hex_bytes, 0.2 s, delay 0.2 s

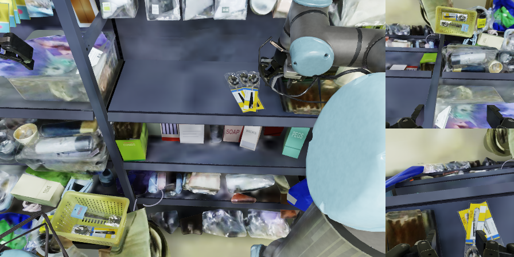R 259 522 652, 4 96 27, -99 -1 16, 60. L -387 342 486, 0 87 48, -100 0 1, 87. Camera 958, 0 75 67, 100 0 0

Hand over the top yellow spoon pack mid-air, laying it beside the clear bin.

7B78758A380482981F4FE800800800800800800011
